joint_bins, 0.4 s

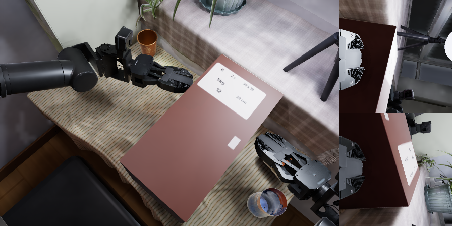R joints -36 -28 18 -33 -20 -15 86, 502 -222 155, 20 94 -28, 94 -26 -20, 0. L joints -19 22 -35 -58 37 -21 -52, 492 30 165, 43 -90 0, -89 -42 17, 0. Camera 189 -185 768, 30 28 -91, 68 -73 0

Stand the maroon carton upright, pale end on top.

137 125 129 109 125 139 120 0 127 126 126 128 126 128 131 0
